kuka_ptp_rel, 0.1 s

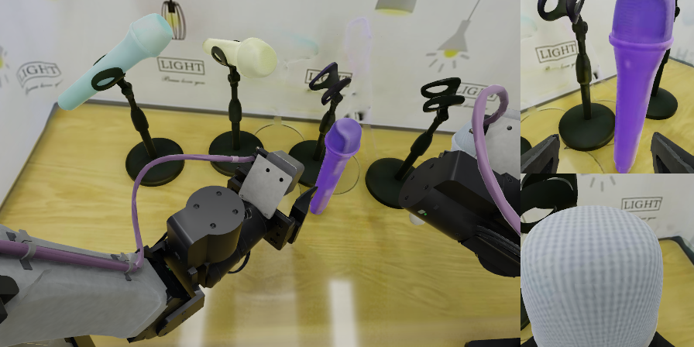R joints 60 69 46 -50 62 70, 238 -193 197, 83 -32 -45, -35 -94 2, 37. L joints -52 84 14 61 -8 -2, 245 34 152, 71 -68 -17, -69 -72 1, 61. Camera -16 112 561, 56 -6 -83, -6 -100 4

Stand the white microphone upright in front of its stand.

R: PTP_REL {A1 0.46, A2 1.05, A3 -2.52, A4 3.22, A5 0.31, A6 -0.15}
R: GRIP(21.5)
L: PTP_REL {A1 0.81, A2 -0.08, A3 -0.03, A4 -0.14, A5 0.98, A6 0.19}
L: GRIP(61.9)
